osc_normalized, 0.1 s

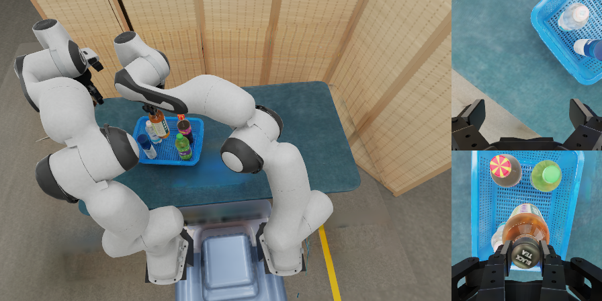R 490 258 348, -3 2 -100, -100 2 3, 28. L 545 493 379, 3 3 -100, -73 -68 -4, 85. Camera -174 -16 1162, 48 -2 -88, -6 -100 -2

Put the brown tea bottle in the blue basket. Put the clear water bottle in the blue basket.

[-0.001, 0.001, -0.089, 0.000, 0.000, 0.000, 1.00, -0.001, 0.010, 0.006, 0.000, 0.000, 0.000, -1.00]
